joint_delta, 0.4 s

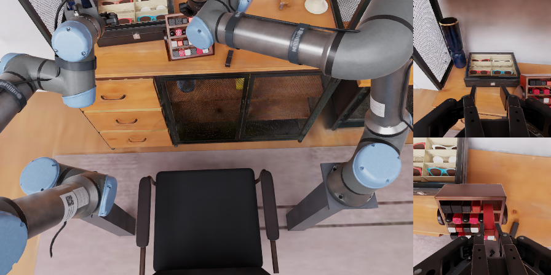R joints -33 -114 -81 -61 74 48, 556 13 230, 35 5 -93, 12 -99 0, 20. L joints -106 -65 -131 -23 108 -14, 425 302 374, 81 10 -58, 12 -99 0, 40. Camera -280 -5 1078, 40 1 -91, -3 -100 -2

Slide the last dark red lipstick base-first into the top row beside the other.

R492479509516502492480 L500500500500500500499
